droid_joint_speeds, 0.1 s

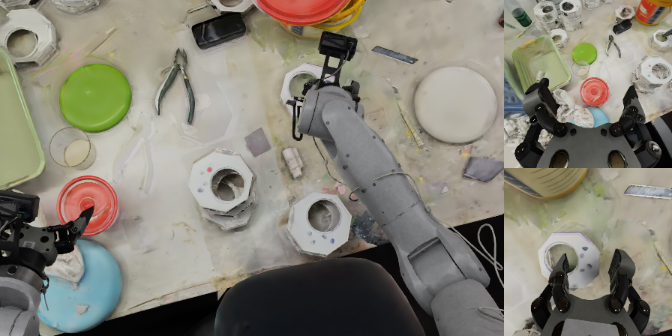R joints -52 -80 57 -70 -70 50 62, 544 -186 44, 46 -19 -86, -38 -92 0, 78. L joints 108 -80 -123 -134 51 -31 -60, 362 342 250, 81 -22 -54, -28 -96 -3, 121. Camera 190 33 1286, 17 -3 -99, -15 -99 0

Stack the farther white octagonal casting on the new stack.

[-0.05, -0.10, 0.10, 0.13, -0.03, -0.09, -0.17, 0.35, 0.00, 0.00, 0.00, 0.00, 0.00, 0.00, 0.00, 0.00]
